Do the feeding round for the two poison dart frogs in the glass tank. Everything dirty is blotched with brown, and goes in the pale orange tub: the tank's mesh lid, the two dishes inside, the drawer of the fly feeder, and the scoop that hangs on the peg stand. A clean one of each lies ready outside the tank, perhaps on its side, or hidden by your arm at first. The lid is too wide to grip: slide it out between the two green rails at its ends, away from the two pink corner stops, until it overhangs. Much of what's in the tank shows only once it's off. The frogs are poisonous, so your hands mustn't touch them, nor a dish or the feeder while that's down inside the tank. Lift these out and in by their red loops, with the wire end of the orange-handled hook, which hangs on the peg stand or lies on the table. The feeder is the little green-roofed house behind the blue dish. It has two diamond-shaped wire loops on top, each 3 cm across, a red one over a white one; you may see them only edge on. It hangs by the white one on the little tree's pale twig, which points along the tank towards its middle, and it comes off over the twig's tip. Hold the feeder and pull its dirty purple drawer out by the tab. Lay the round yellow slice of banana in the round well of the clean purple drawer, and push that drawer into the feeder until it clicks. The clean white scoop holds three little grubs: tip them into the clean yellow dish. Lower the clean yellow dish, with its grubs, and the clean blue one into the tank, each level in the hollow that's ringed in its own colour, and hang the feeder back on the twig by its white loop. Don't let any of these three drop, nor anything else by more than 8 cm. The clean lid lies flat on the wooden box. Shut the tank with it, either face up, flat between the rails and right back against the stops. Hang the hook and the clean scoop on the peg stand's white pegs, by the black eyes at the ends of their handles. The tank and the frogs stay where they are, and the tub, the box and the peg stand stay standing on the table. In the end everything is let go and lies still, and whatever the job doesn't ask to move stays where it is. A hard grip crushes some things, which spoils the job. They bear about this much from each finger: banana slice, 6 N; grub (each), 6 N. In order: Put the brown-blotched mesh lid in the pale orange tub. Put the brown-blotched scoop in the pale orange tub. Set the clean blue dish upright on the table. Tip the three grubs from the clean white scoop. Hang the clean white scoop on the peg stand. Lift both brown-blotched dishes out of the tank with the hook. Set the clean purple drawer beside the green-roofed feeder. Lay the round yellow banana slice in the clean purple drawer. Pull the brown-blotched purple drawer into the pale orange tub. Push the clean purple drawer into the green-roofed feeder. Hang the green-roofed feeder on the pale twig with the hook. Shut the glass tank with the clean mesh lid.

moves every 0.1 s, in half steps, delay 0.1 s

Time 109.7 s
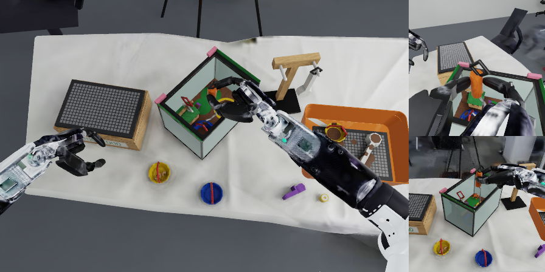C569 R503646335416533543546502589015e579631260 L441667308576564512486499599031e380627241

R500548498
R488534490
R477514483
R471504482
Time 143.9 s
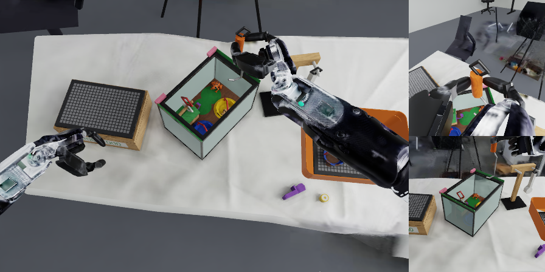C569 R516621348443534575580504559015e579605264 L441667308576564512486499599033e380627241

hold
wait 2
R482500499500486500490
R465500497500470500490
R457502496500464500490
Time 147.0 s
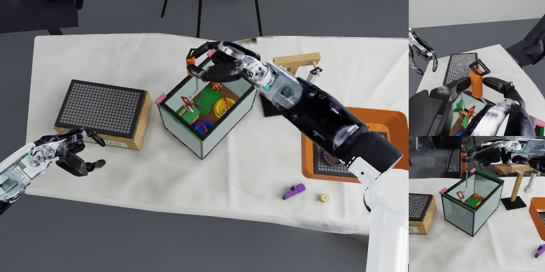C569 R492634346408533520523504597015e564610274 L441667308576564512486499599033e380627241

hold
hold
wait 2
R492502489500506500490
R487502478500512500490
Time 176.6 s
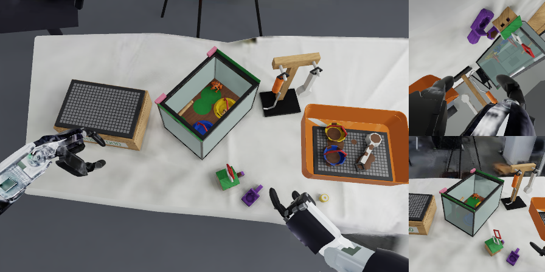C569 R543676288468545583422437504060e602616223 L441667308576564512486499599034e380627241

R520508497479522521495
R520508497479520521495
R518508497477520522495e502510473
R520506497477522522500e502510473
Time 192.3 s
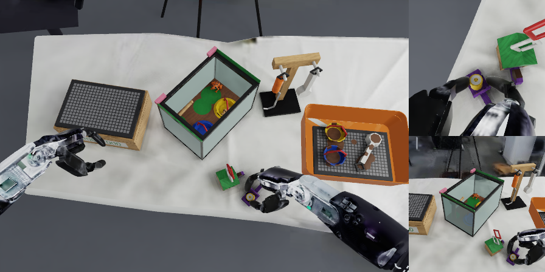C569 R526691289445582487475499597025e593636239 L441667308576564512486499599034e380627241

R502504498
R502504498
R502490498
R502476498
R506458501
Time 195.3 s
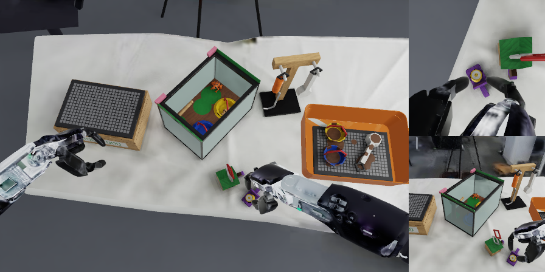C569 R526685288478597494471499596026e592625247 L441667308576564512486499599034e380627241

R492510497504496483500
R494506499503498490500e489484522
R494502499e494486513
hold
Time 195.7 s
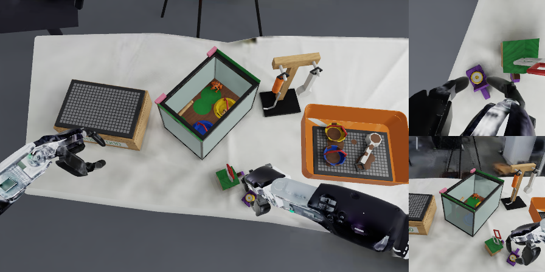C569 R525686288486599495470500595026e590624250 L441667308576564512486499599034e380627241

hold
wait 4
R500508500
R500512502
R500514500
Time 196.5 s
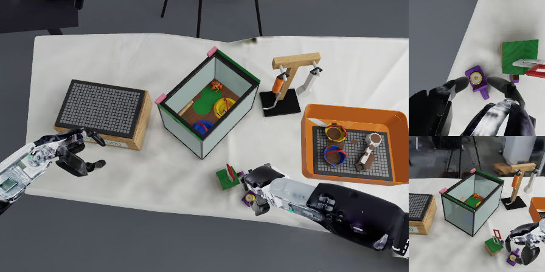C569 R525687288486599496469499595026e590623251 L441667308576564512486499599034e380627241

R500512500
R500512498
R500514498e497496507
R500516498e495496507
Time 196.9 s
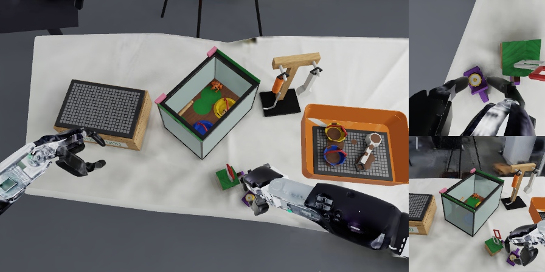C569 R525689288486599496469500595026e589624251 L441667308576564512486499599034e380627241

R500508502
hold
hold
R500502500500500500495
R500502500500500500495
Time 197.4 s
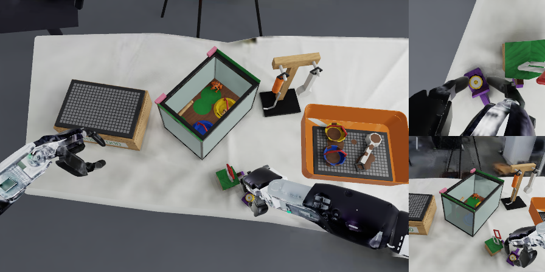C569 R525691288486599496469500595026e589624252 L441667308576564512486499599034e380627241

R500502500500500500495
R500500500500500500495
R500500500500500500495
R500502500500500500495
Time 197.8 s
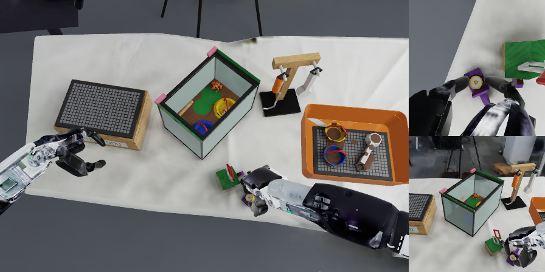C569 R525691288486599496469500595022e589624252 L441667308576564512486499599034e380627241

R500502500500500500495
hold
hold
hold
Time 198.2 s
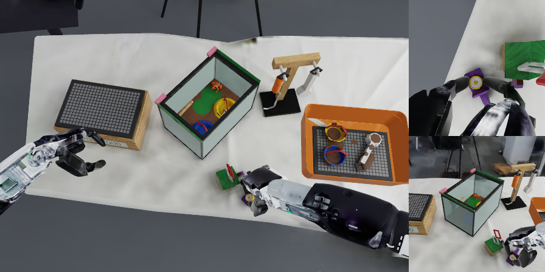C569 R525691288486599496469500595016e589624252 L441667308576564512486499599034e380627241

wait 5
R500494500
R496488499
R498488498497500510500
R500492502495500519500
R508500501491502523500
R506500501491502523500
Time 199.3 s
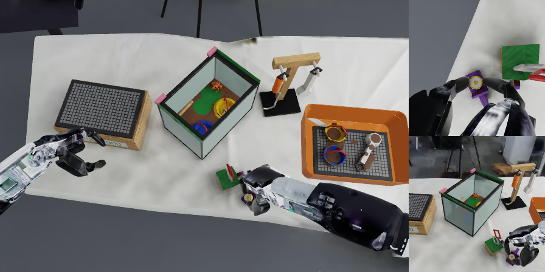C569 R524689288477597493468499595016e590624250 L441667308576564512486499599034e380627241

R508500501491502523500
R506500501491502523500
R508502501491502523500
R508500501491502523500
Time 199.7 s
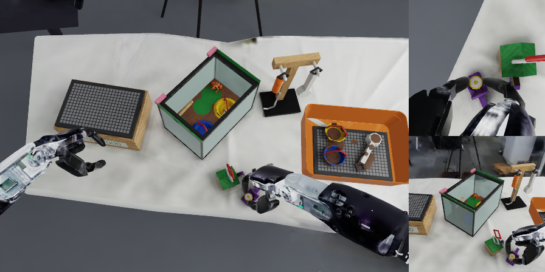C569 R524689288460591487468499595016e592627247 L441667308576564512486499599034e380627241

R508500501491502522500
R506500501491502522500
R506500501493502523500
R504502499493502521500
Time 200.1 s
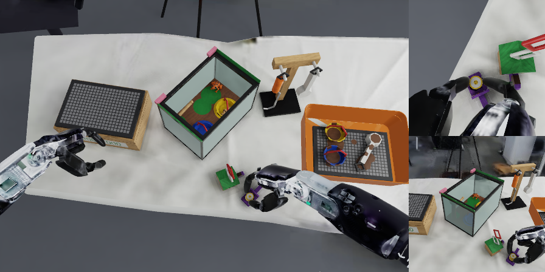C569 R525689289446582482468499595016e592629244 L441667308576564512486499599034e380627241

R502502500496502511500
hold
hold
hold
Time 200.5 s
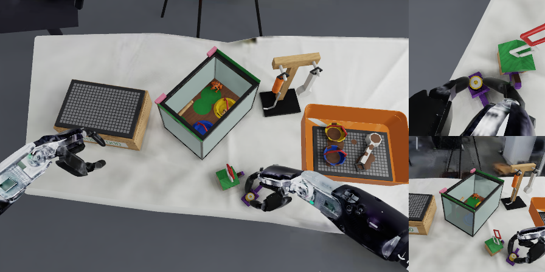C569 R525689289440578481469500595016e593630243 L441667308576564512486499599034e380627241

R502502500
R502506502
R500508502
R500508500
R502506498
R502504498
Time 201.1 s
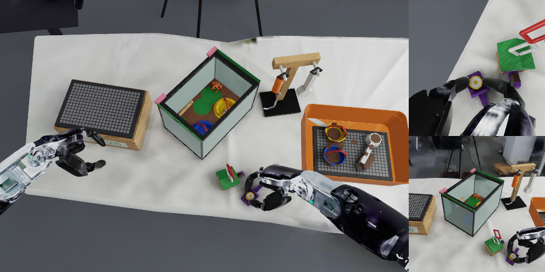C569 R525690289440577481469499595016e592631243 L441667308576564512486499599034e380627241

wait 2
R500504498
R500504500
R500502500500500500519
R500502500500500500519
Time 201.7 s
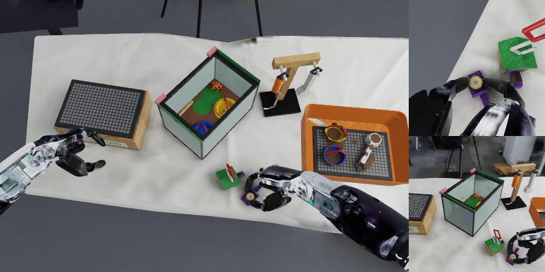C569 R525691289440578481469499595017e592631243 L441667308576564512486499599034e380627241

R500502500500500500510
R500502500500500500505
hold
hold
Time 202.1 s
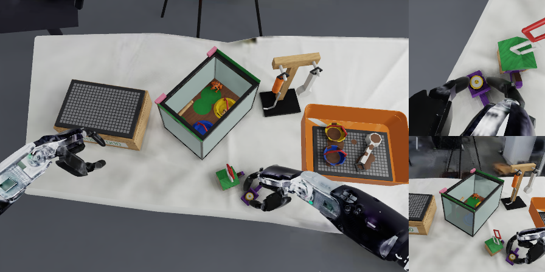C569 R525691289440577481469499595025e592631243 L441667308576564512486499599034e380627241

R502488500
R502474500
R507456503
R511444508
R513452508
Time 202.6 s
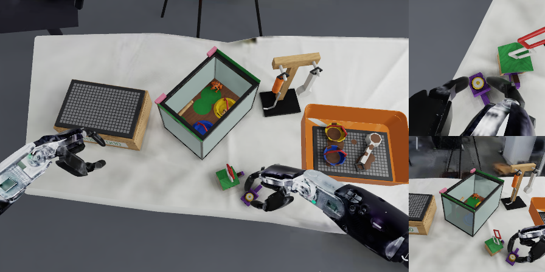C569 R526685288440577480469500595026e593629242 L441667308576564512486499599034e380627241

R511462506
R505478505
R503488506
R501494504
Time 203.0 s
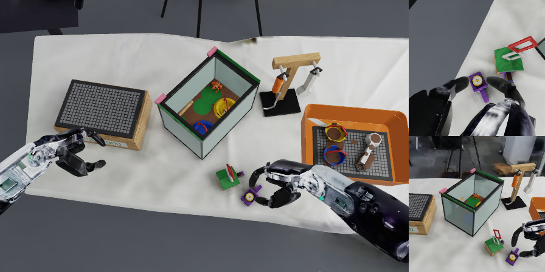C569 R527680289440577481469500595026e595625241 L441667308576564512486499599034e380627241

R500494502
R500494502
R501494504
R500496502
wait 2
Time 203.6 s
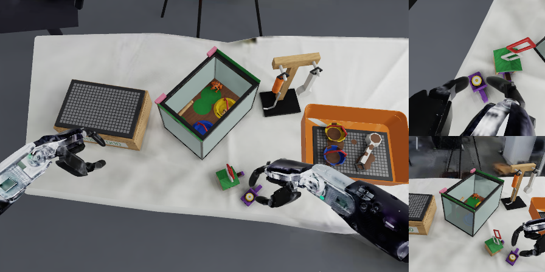C569 R527679289440578481469499595026e595625241 L441667308576564512486499599034e380627241

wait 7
L490492497500500500518
L481486497500500500518
L477482495498500500511
L477482495498500500505
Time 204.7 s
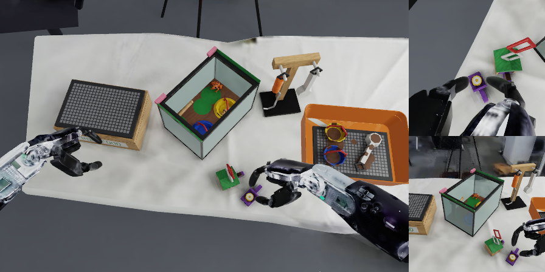C569 R527679289440578481469499595026e595625241 L439665308576564512486499599045e379625240

L486488498
L485490496500500500512
L481486495500502500512
L477482495500500502508
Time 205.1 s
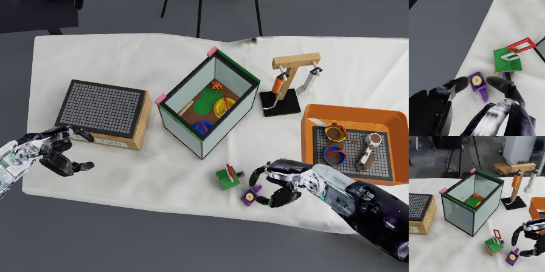C569 R527679289440578481469499595026e595625241 L435662308576564511486499599052e379620238

L481486497
L492494497
hold
hold
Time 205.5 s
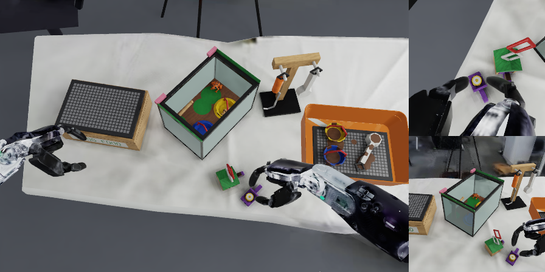C569 R527679289440578481469499595026e595625241 L432660307576565511486499599054e378617236

hold
L504500501500500498500e500502502
L518498501501502492500e501508506
L541498502502504484500e502518514
L561496503502504475500e505526521
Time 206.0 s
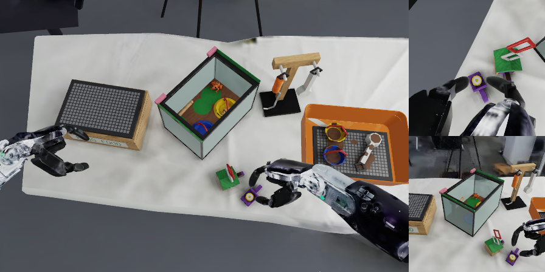C569 R527679289440578481469499595026e595625241 L435660307578561511486500599054e379618238

L581490502504506469500e508530529
L599486498503508465500e512532541
L614482493500510462500e517534550
L626476488498514462500e525532561
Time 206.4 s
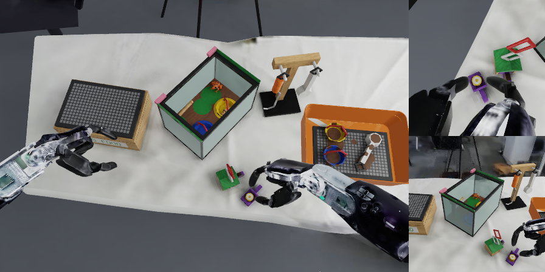C569 R527679289440578481469499595026e595625241 L449659307589545509489501599054e380623242

L635472480497514464500e532526570
L637472470493516469500e542516579
L635476458490518475500e551506584
L630482451489516483500e559494586
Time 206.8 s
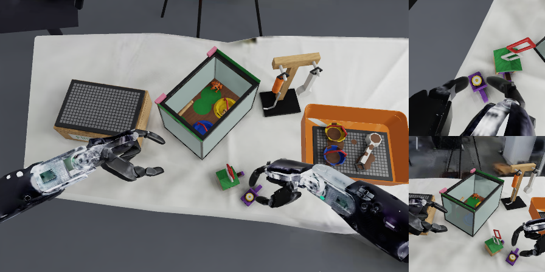C569 R527679289440578481469499595026e595625241 L478654302598519499499508600054e388628258

L621492442491516491500e567480587
L606504438492516501500e573466582
L588516439494512513500e578454576
L569528444497508523500e582442565
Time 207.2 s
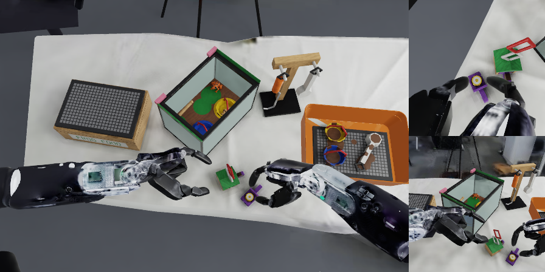C569 R527679289440578481469499595026e595625241 L501655291598515490508517598055e401623274

L546540453502506530500e583434555
L524546468507502535500e581430541
L506548483514498538500e579428529
L492544497518496538500e573430518
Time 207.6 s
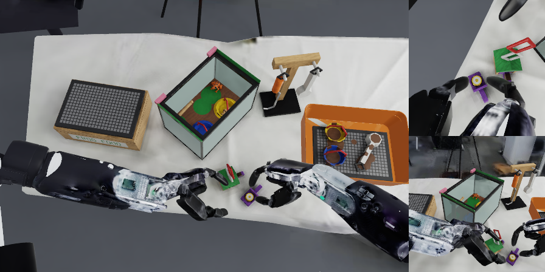C569 R527679289440578481469499595026e595625241 L508664283592537490504518598055e417611284

L483536507519494536500e566436509
L476528516521494531500e557444502
L477520520518494528500e546454497
L481512519515494520500e534466497
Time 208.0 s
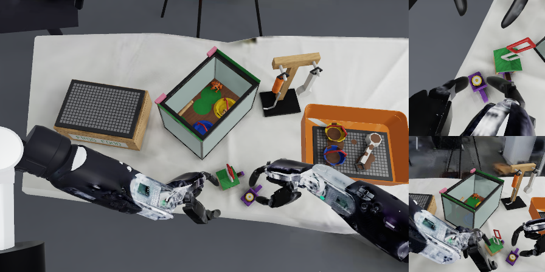C569 R527679289440578481469499595026e595625241 L504672285581559501495506600055e429599286

L487506510510498511500e520480497
L494502503505500505500e508490499
hold
hold
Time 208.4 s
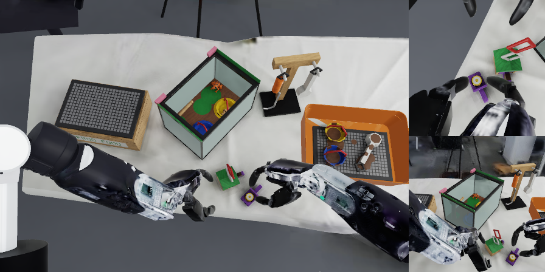C569 R527679289440578481469499595026e595625241 L502673287576564506492499600055e433596286

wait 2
L506510515e505510503
L517536546e512534512
L520560570e519556517
L512556557e516550514
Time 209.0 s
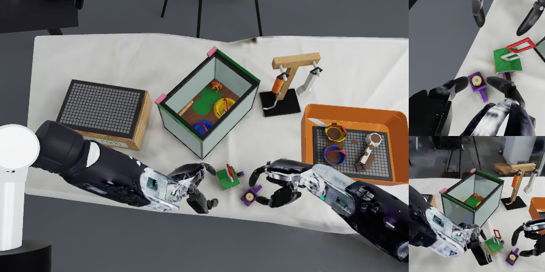C569 R527679289440578481469499595026e595625241 L504677293576564506493499600055e434599287

L504528526e507524507
L501508504
hold
hold
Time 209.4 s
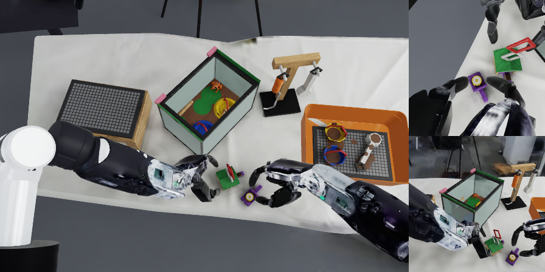C569 R527679289440578481469499595026e595625241 L505682298576564506493499600055e436604289

hold
L506508501
L510514503
L510514501
L510512501
L508510501
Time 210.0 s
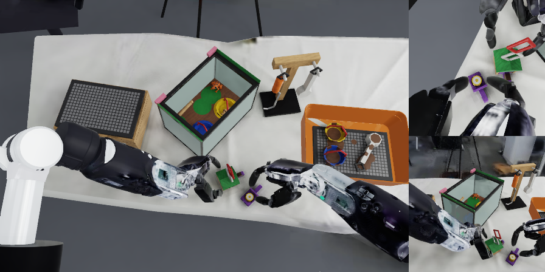C569 R527679289440578481469499595026e595625241 L507684298576565506493499600055e438606289

L508510501
L508510503
L506510501e518498501
L506508501e518496499
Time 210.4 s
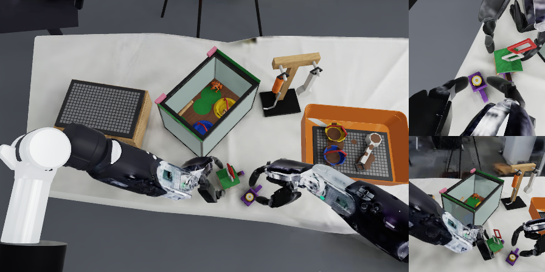C569 R527679289440578481469499595026e595625241 L509687298576565506493499600055e440608290

L507504503
L507504503
L504506501
L504506499
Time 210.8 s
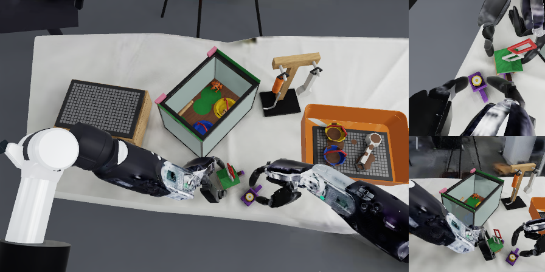C569 R527679289440578481469499595026e595625241 L510688299576565506493499600055e442608290

L504506499
L504506501
L504506501
L504508501e516496500
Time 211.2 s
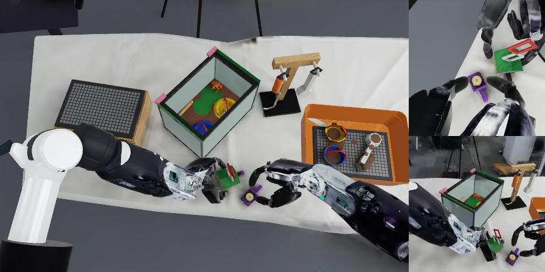C569 R527679289440578481469499595026e595625241 L511689298576565506493499600055e444609290

L504508501e518496499
L507504503
L504502501
L502502502
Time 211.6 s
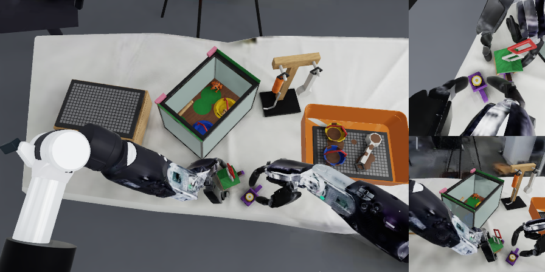C569 R527679289440578481469499595026e595625241 L512690299576565506493499600055e446609290

hold
L500500500500500498463
L500500500498502498463
L500502500498502500484
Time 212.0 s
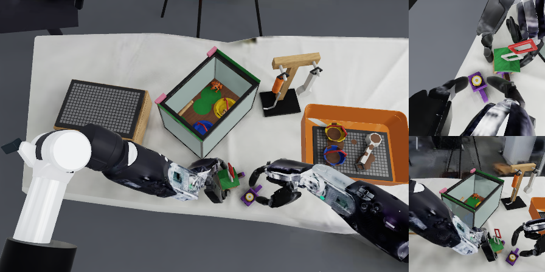C569 R527679289440578481469499595027e595625241 L512690299577564506493499600041e446609290

L498500502500500500488
L500500500500500500488
L500500500500500500488
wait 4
R496506513504502487500
R492512525508504473500
